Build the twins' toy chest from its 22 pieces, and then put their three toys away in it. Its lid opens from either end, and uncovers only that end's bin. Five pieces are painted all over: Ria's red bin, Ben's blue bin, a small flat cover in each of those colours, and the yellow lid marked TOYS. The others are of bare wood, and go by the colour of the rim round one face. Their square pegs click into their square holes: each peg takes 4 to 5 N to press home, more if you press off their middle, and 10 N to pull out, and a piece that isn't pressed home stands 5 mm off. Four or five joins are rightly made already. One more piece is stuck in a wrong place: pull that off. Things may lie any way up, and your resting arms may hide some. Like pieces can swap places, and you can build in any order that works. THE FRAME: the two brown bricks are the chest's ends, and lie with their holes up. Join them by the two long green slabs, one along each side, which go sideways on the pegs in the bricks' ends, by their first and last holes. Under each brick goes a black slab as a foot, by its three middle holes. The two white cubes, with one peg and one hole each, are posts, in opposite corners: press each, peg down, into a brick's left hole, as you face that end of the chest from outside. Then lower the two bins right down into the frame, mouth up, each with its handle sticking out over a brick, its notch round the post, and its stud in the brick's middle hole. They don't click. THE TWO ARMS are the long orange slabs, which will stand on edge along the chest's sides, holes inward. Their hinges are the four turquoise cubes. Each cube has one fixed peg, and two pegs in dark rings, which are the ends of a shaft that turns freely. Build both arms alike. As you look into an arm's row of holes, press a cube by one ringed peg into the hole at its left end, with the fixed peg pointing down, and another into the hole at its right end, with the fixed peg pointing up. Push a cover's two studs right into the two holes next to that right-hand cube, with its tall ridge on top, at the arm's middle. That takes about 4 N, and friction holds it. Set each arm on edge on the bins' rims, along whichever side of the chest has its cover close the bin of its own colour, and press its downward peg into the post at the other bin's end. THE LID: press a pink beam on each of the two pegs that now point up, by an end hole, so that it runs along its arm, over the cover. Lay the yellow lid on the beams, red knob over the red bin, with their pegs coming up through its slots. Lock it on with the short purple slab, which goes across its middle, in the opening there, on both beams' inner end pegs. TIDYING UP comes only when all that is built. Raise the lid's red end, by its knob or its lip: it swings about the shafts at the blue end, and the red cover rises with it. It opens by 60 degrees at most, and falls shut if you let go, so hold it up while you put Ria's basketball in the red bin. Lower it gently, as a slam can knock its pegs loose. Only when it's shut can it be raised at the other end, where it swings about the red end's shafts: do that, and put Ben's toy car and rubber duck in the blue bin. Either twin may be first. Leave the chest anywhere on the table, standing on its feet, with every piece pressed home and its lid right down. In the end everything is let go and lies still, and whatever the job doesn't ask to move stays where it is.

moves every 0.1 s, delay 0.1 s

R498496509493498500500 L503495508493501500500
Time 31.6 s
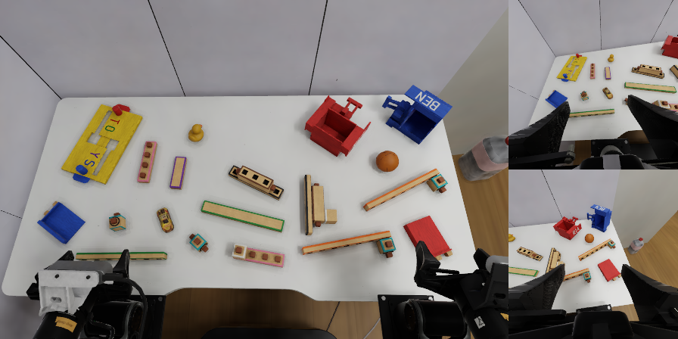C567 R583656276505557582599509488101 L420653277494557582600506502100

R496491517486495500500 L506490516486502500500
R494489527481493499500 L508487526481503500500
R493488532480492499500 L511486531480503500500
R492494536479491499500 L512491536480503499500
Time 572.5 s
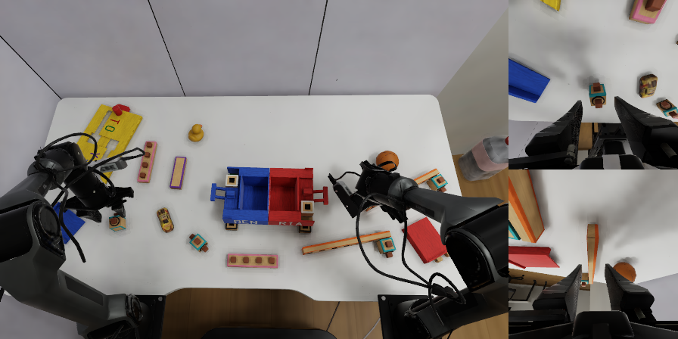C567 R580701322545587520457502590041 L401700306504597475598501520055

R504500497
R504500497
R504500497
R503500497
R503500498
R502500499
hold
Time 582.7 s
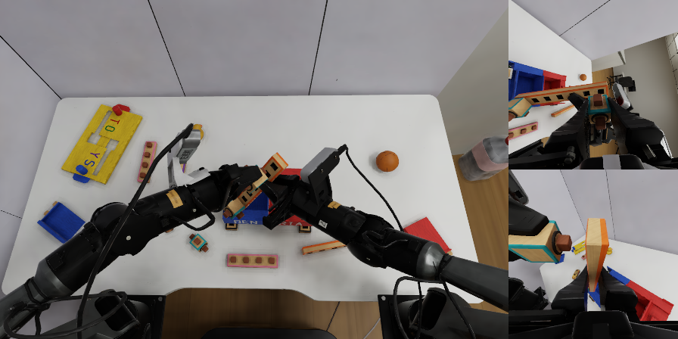C567 R497652310422527557563535569016 L495631306576543549548412504030

R491489504506500508490 L500498500
R491490503506500508490 L500498500
R492488502505500507490 L500498500
R495486502505500506490 L500498500
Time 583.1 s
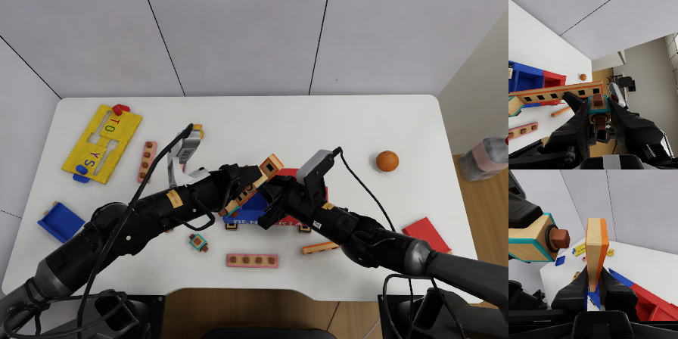C567 R494653311422524557562536570016 L495631306576543549548412504030

R497485502504500505490 L500498500
R498485502504500505490 L500498499
R498485502504500505490 L500498499
R498485502504500505490
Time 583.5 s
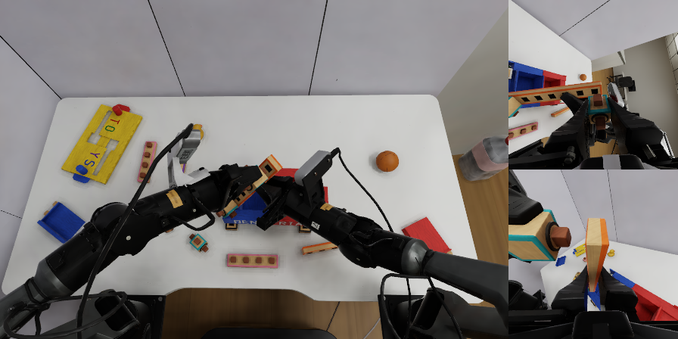C567 R494654311421523557561536570016 L495631306576543549548412504030

R498485502504501505490
R498485502504501505490
R499485503504501505490
R499485503504501505490
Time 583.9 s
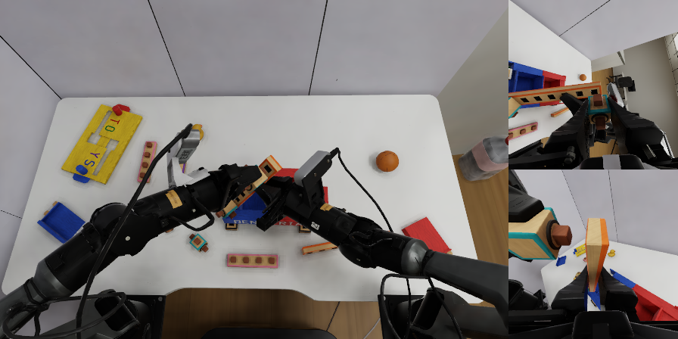C567 R493653311421523557561536571016 L495631306576543549548412503030

R499486503504501505490
R499486503504501505490
R499486503504501505490
R499485503504501505490
R499485503504501505490
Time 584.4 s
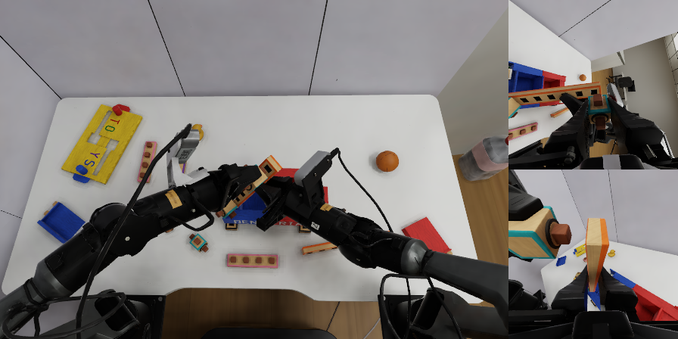C567 R493653311421523557561536571016 L495630306576543549547412503031

R499485503503501505490
R499485503503501505490
R499485503503501505490
R499485503504501505490
R499485503504501505490
R499487503503501504490
R499488502503501504490
R499489502503501503490
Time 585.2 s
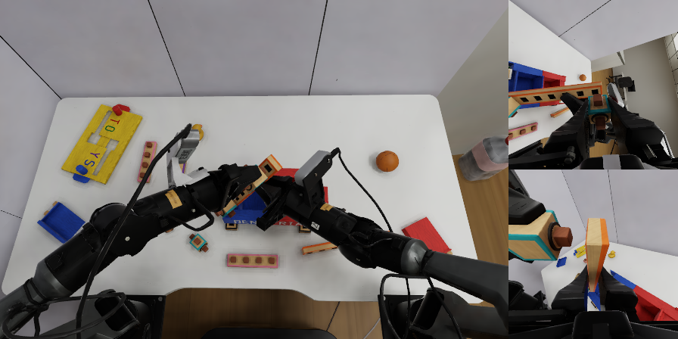C567 R493653311421521557561536571016 L495630306576543549547412503031

R499488502503500503490
R499489502503500503490
R499489502503500503490
R499489502503500503490
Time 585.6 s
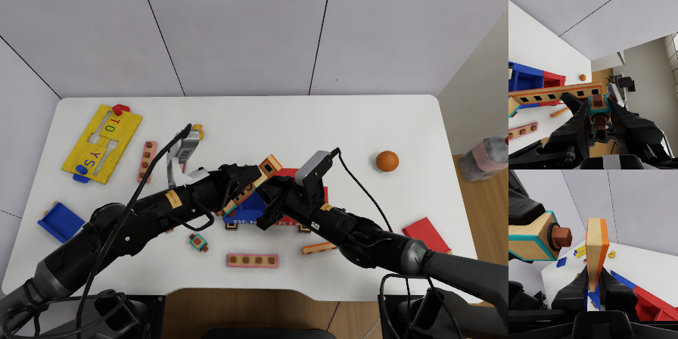C567 R493653311421521557561536571016 L495630306576543549547412503031

R498489501503500503490
R498489501503500503490 L500503500499500499490
R499489502503501503490 L500506500499501498490
R499489503503501503490 L500506500
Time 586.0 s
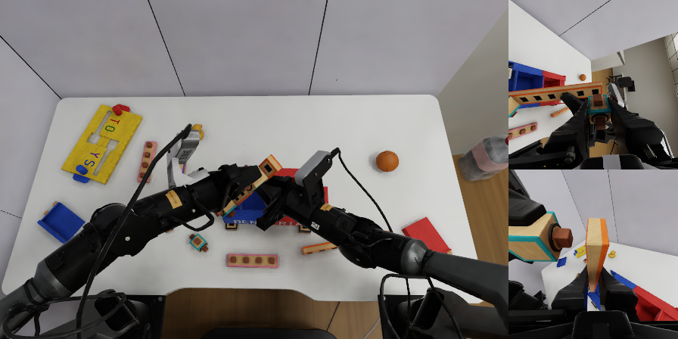C567 R493653311421521557561536571016 L495631306576543549547412504031

R499489502503501503490 L502504502
R499488502503500503490 L503503505
R499489502503500503490 L503503505
R499489502502501504490 L503505506
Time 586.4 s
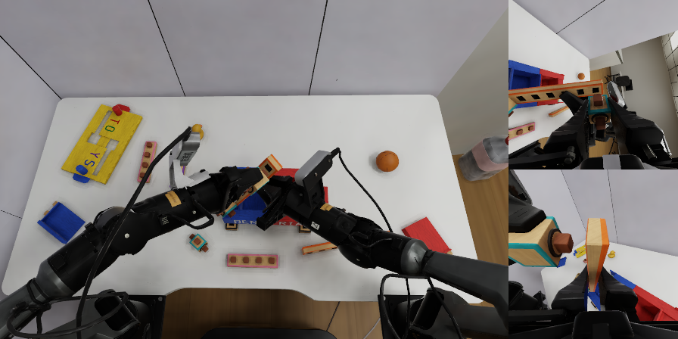C567 R493653311421521557561536571016 L496631306578541548545411503031

R499489502503500503490 L504506507
R499489502503500503490 L503505506
R499489502503501503490 L502504504
R498488501503500503490 L501503503
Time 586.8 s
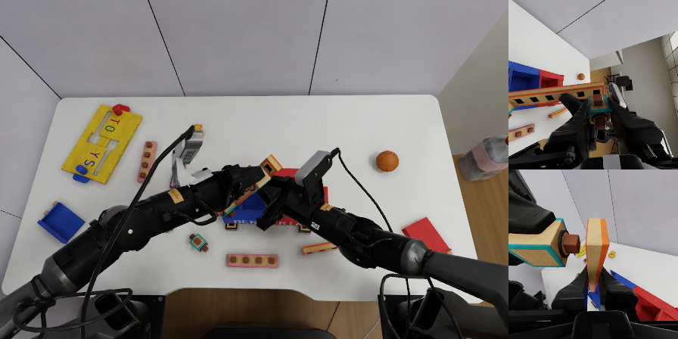C567 R493653311421521557561536571016 L496632307578541548545411503031

R499489502503501503490 L501502503
R499489502502501503490 L501502503
R499489502502501504490 L501502503
R499489502503500503490 L501502503
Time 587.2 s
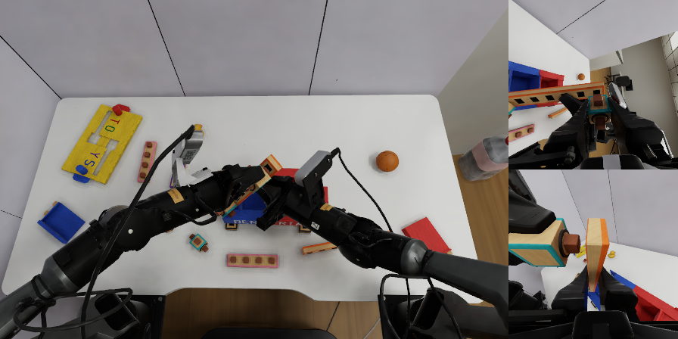C567 R493653311421521557561536571016 L496632307578541548545411503031

R499488502503500503490 L501502503
R499489502503500503490 L501503503
R498489501503500503490 L502502503
R498489501503500503490 L502503502
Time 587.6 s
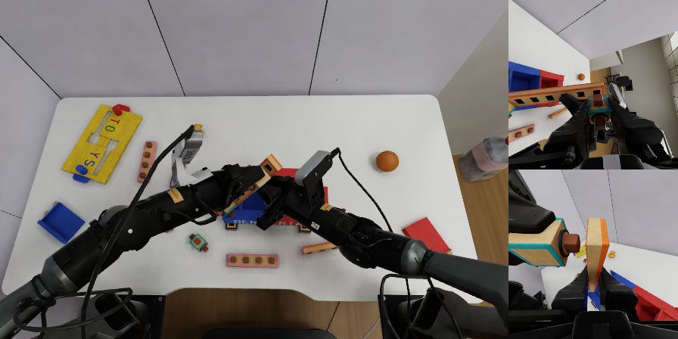C567 R493653311421521557561536571016 L496632307578541548545411503031

R499489502503500503490 L501503502
R499489502503501503490 L501503503
R499488502503501503490 L501503502
R499489502503501503490 L502503502
R499489502503500503490 L502503502
R498488502503500503490 L501503502
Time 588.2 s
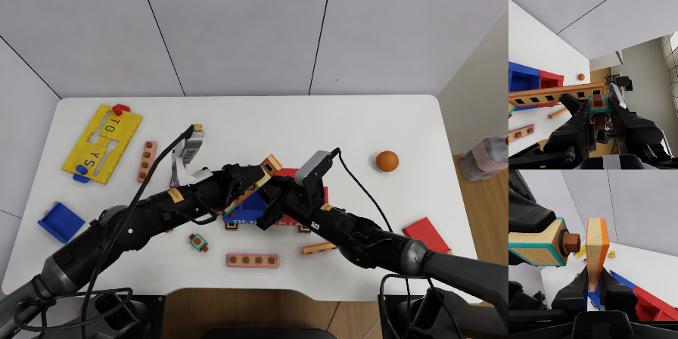C567 R493653311421521558561536571016 L496632307578540548545411503031

R499489502502500504490 L501503502
R499489502503500503490 L501503502
R498488501503500503490 L502503502
R499488502503500503490 L502503502
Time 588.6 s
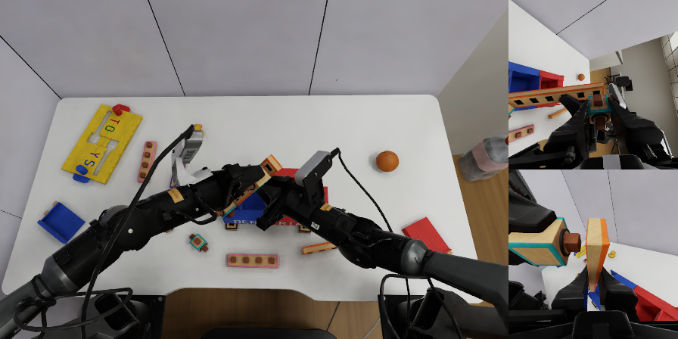C567 R493653311421521557561536571016 L496632307578540548545411503031

R499489502503500503490 L501503502
R499489502503501503490 L501503502
R499489502503501503490 L501503502
R499489502503501503490 L502503502
R499488502503500503490 L502503502
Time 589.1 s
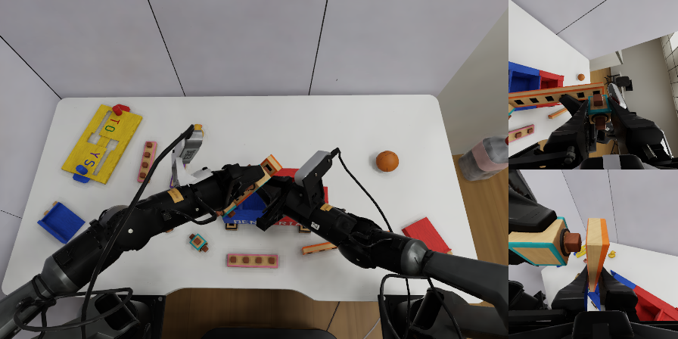C567 R493653311421521557561536571016 L496632307578540548545411503031

R499489502503500503490 L501503502
R499489502503500503490 L501503502
R499489502503500503490 L502503502
R499489502503500503490 L502503502
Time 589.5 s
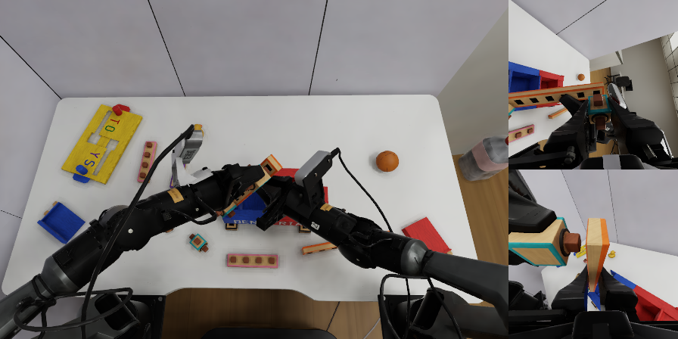C567 R493653311421521557561536571016 L496632307578540548545411503031

R499489502503500503490 L501503502
R499489502503501503490 L499502502
R499489502503501503490 L500502502
R499488502503501503490 L500503501
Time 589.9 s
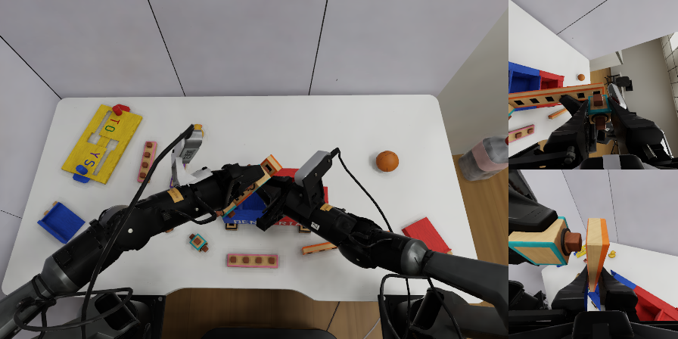C567 R493653311421521557561536571016 L496632307577540549545411503031

R499488502503501503490 L501503501
R499489502503500503490 L502503502
R499489502503500503490 L502504503
R499488502502500504490 L503504503
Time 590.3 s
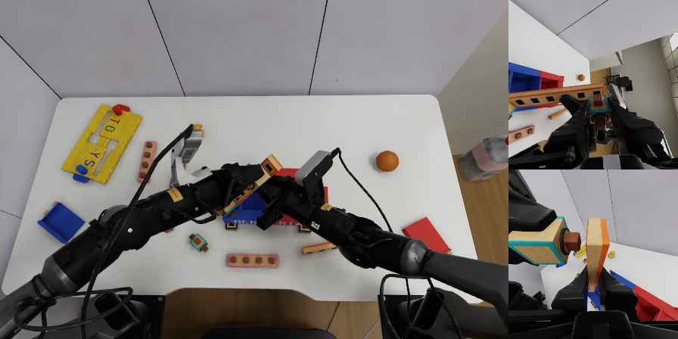C567 R493653311421521558561536571016 L496632307577540549545411503031

R498489501503500503490 L503504503
R498489501503500503490 L503504503
R499489502503500503490 L503503503
R499489503503501503490 L503503504
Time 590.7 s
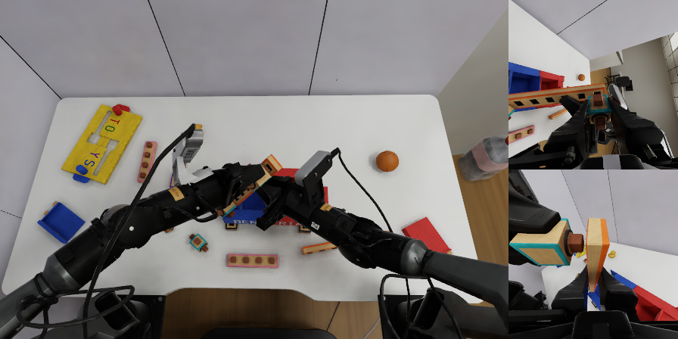C567 R493653311421521557561536571016 L496633308577541548545411503031

R499489502503501503490 L503503504
R499489502503500503490 L504502505
R499489502503500503490 L503502505
R499489502503501503490 L502501504
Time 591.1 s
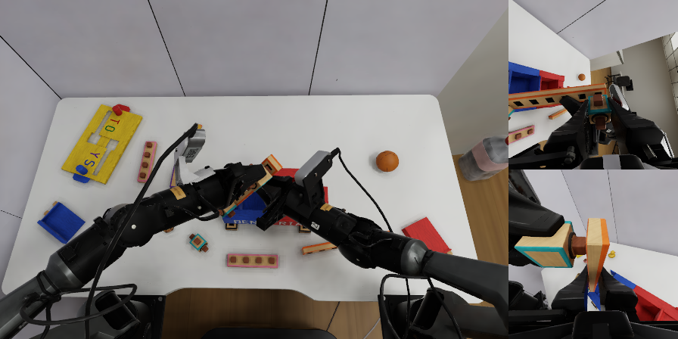C567 R493653311421521557561536571016 L497634308577541548545411503031

R499488502503500503490 L502500504
R499489502503500503490 L502500504
R499489502503500503490 L502500503
R498489501503500503490 L502500503
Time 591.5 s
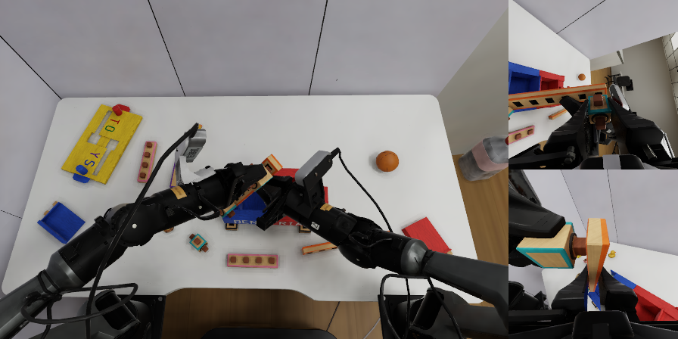C567 R493653311421521557561537570016 L497634308578541548545411503031

R498489501503500503490 L502500504
R499489502503500503490 L501500504
R499489502503500503490 L502500503
R499488502503500503490 L502500503
R498488501504500503490 L502500503
R498489501504500503490 L502500503
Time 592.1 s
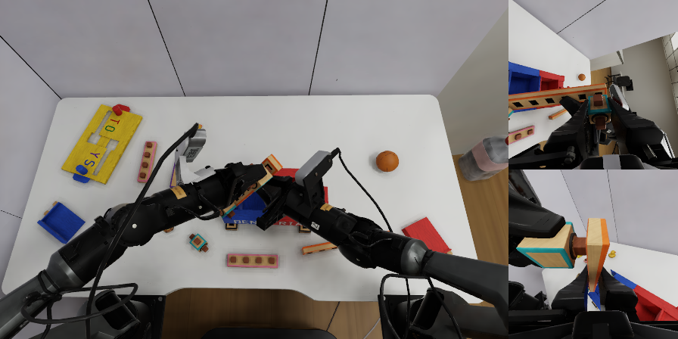C567 R493653311421521557561537570016 L497634308577541548545411503031

R499489502504500502490 L502500503
R499489502504500503490 L501500503
R499488502504500503490 L501500502
R498488501504500503490 L501500502
R498489501503500503490 L501500502
R498489501504500502490
R498489501504500503490
R498488501504500503490
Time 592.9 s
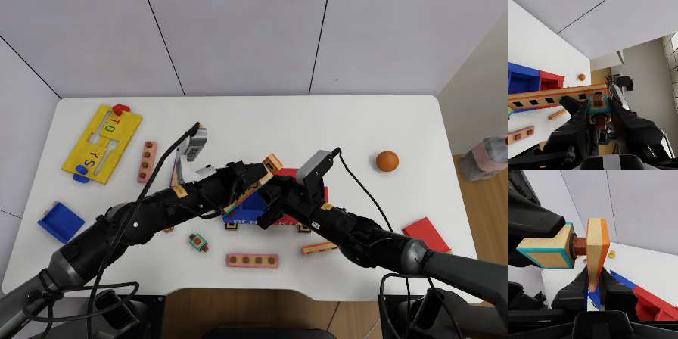C567 R494653311421521558561537570016 L497634308577541548545411503031

R498489501504500502490
R498489500504500502490
R497489500504499502490
R497488500504499503490
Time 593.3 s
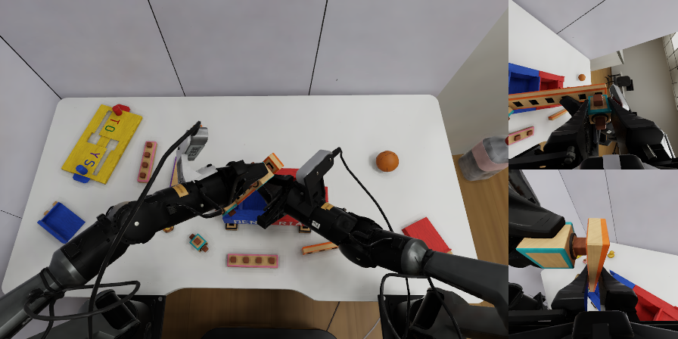C567 R494653312422521558562537569016 L498634309577541548546411503031

R497488500504499503490
R497488500504499502490 L498500499
R497488500504499502490 L497500498
R497489499504499502490 L498500497
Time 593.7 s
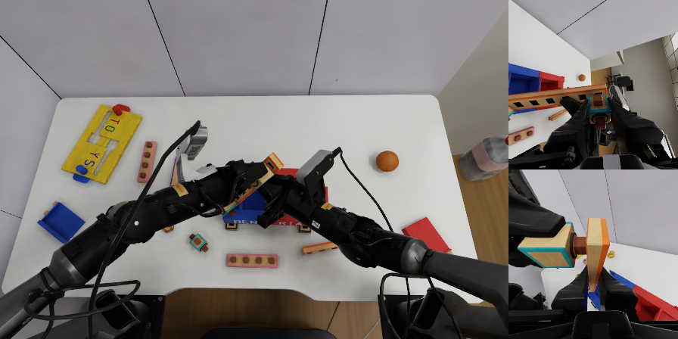C567 R494653312422521558562538569016 L497634309577541548546411503031

R497489499504499502490 L498499496
R497488499504499502490 L498498496
R497488499504499502490 L498498496
R497489499504499502490 L498497497
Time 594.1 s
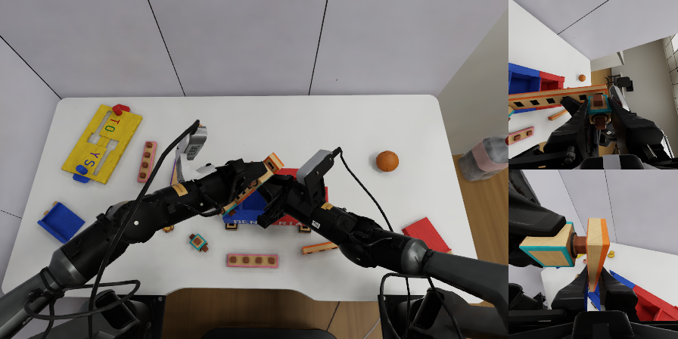C567 R494653312422521558562538569016 L497634309577542549545411504031

R497489499504499502490 L498497497
R497488500504499502490 L498496497
R497489500504499502490 L499496497
R497489500504499502490 L500495497
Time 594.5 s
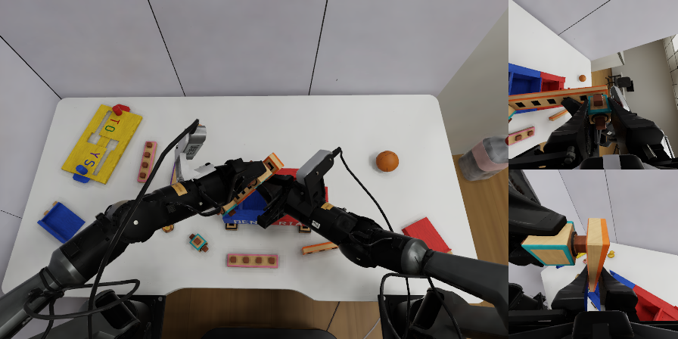C567 R494653312421521558562537569016 L497634310577542549546411504031

R497488499504499502490 L500495496
R497489500504499502490 L500496496
R497489500504499503490 L500497495
R497488500504500503490 L500497495
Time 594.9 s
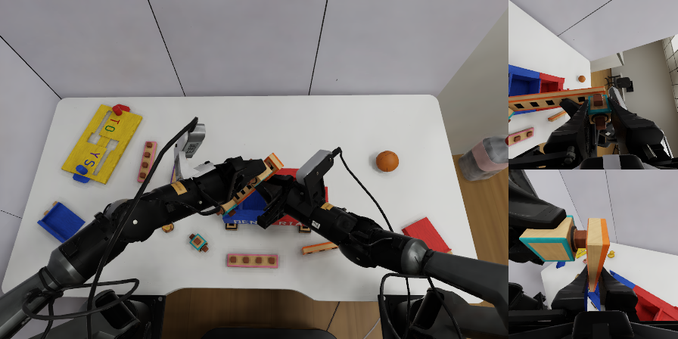C567 R494653312421521558561537570016 L497633310577541549546411504031

R497488500504500503490 L500497496
R497489500504499502490 L500496497
R497489500504499502490 L500496497
R497489500503499503490 L500499497
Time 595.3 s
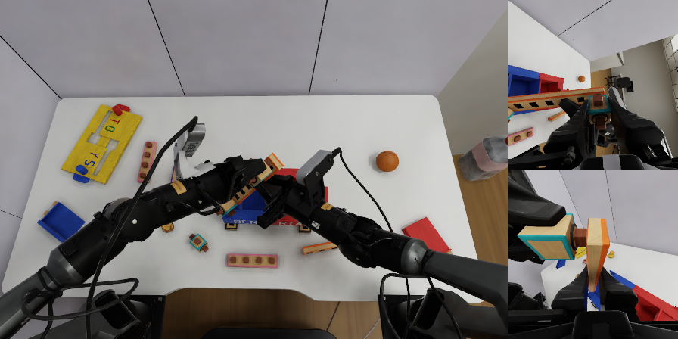C567 R494653312421521558561537570016 L497632310577541549545411504031

R498489500503500503490 L501501496
R498489500503500503490 L501503496
R498489500504500502490 L501504496
R498489500504500502490 L501505497
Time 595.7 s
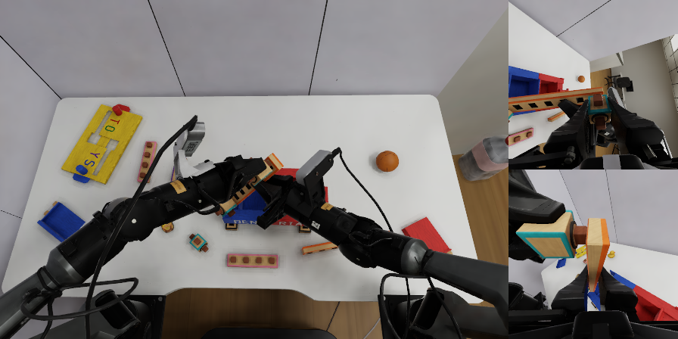C567 R494653312421521558561537570016 L497632310577541549545411503031

R498489501504500502490 L501506497
R498489500503499503490 L501507497
R497489500503499503490 L501507497
R497489500503499503490 L500507498
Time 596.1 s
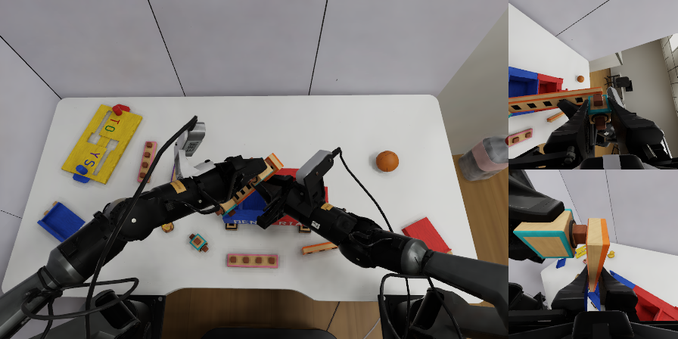C567 R494653312421521558561537570016 L497631310577540549545411503031

R498489500504500502490 L500506498
R498489501504500502490 L500506498
R498489500504499502490 L500506498
R497489500504499502490 L500506498
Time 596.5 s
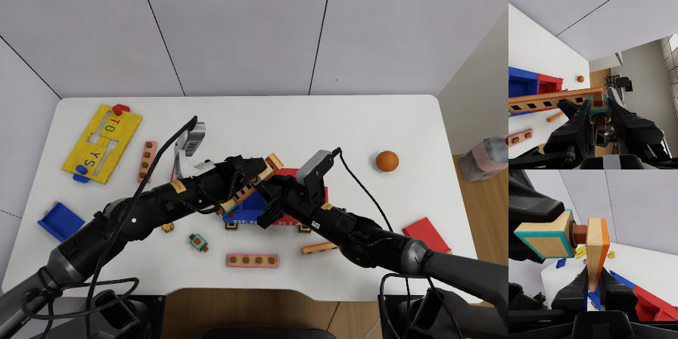C567 R494653312421521558561537570016 L497631310577540549545411502031

R497489500504499502490 L500507498
R498489500504499502490 L500506498
R497489500504499502490 L500506498
R497489500504499502490 L500506498
R498488500504500503490 L500506498
R497489500504500502490 L500506498
R497489500504499502490 L500506498
R497489500504499502490 L500505498
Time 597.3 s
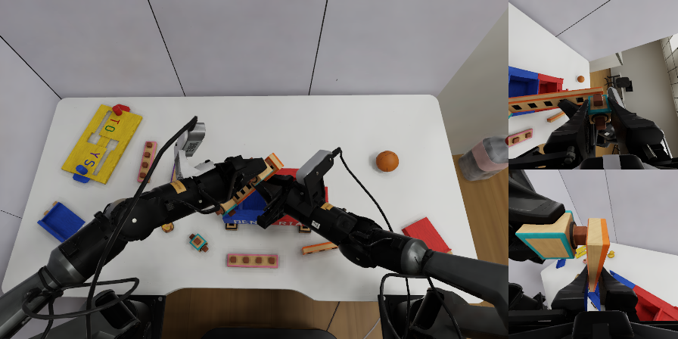C567 R494653312422521558562537569016 L497632310577540549545411503031

R497488500504499503490 L500504497
R497488500504499503490 L500504498
R497488500504499502490 L500504497
R497488500504499502490 L500504497
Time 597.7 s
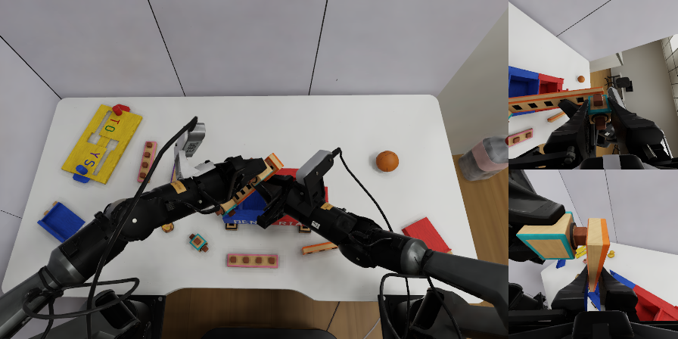C567 R494653312421521558562538569016 L497632310577540549545411503031

R497488500504499502490 L500503497
R497488500504499502490 L500503498
R497488500504499502490 L501503498
R497488500504499502490 L501503498
R498488500504499502490 L500503497
R498489500504499502490 L500503497
R498490500503500502490 L496500496
R498490500503500502490 L493498494
R498489500503500502490 L492498493499500500490
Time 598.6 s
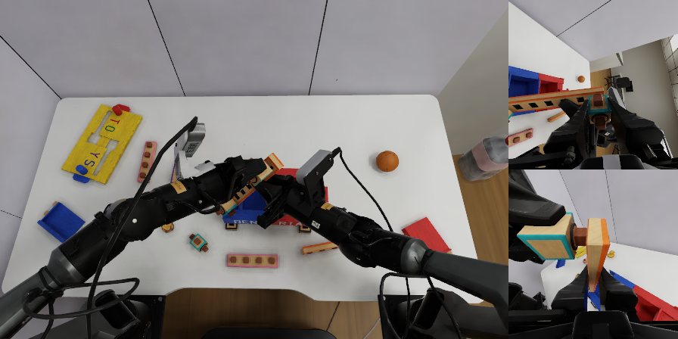C567 R494653312421521558561537570016 L497632310577541549545411503031

R498490500503500503490 L492498492
R499491501502500503490 L493498492
R500492501501501503490 L495498492
R501494501 L497498493
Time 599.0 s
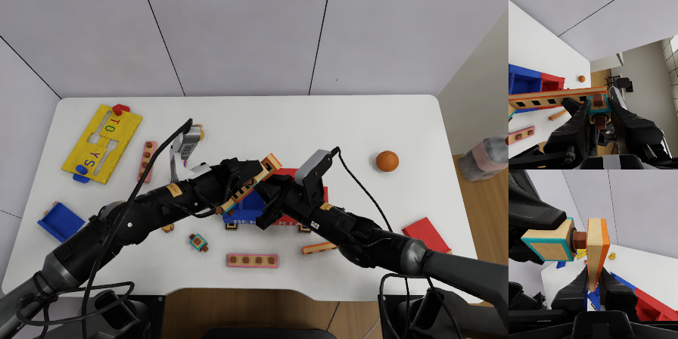C567 R493652311421520558561535571016 L495632309577541549545411504031

R501494501 L498500493
R501495502 L499503491
R501495502 L501502492
R501495502 L502500493
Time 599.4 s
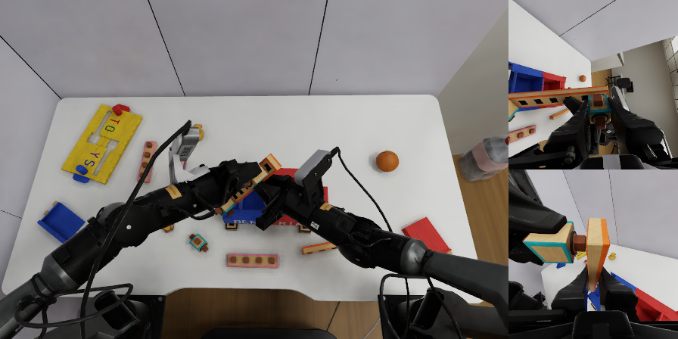C567 R493652311420520557560535572016 L495633308576542549545411505031

R501495502 L503498496
R501495502 L503498498
R501495502 L502499499
R501496501 L502500498
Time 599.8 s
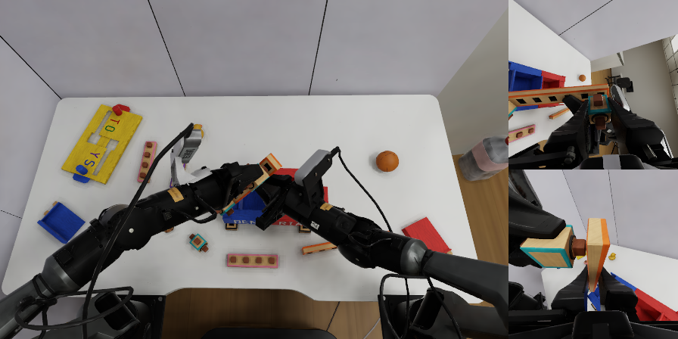C567 R493651311421519558560535572016 L495633308576541549545411504031

R500497500 L501499498
L501499498
L501499497
L501499497
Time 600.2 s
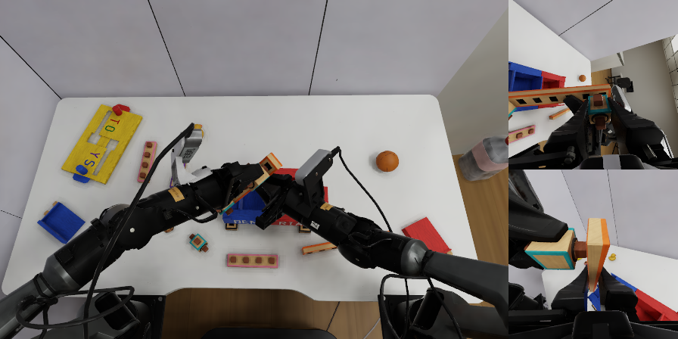C567 R493651311421518558560536571016 L496633308576541549545411504031

L501499497
L501499497
L501499497
L501499497
L501499498
L501499498
L500499498
L500499498
L501499498
L500499498
L500499498
L500499498
L500499498
L500499498
L500499498
L500499498
L500499498
L500499498
L500499498
L498499497501501501490
L496499496502502503490
L495498494502501503490
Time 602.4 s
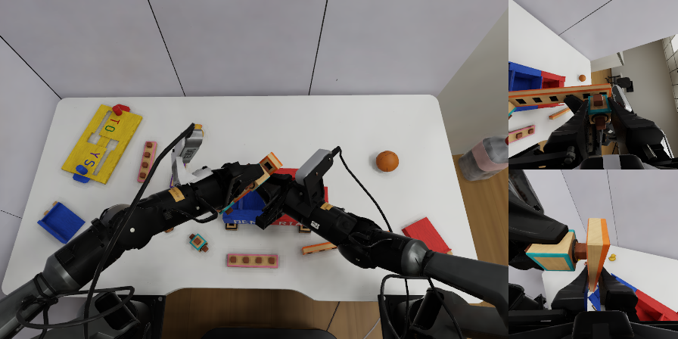C567 R493650311421518558560536571016 L496633308577541549546411504031

L494497493
L496497494
L498497495
L500493497
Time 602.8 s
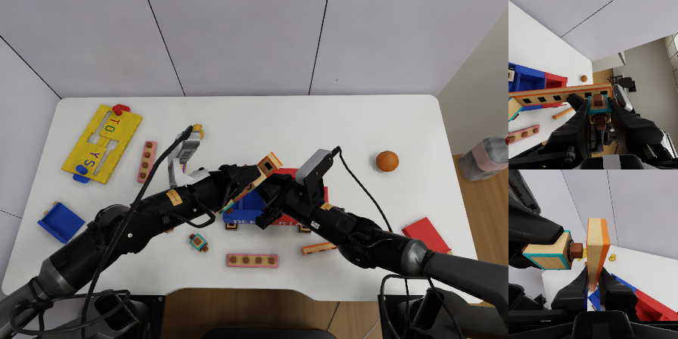C567 R493650311421518558560536571016 L494633307575542550548412503031

L500488500
L503488499
L505492498
L504497500
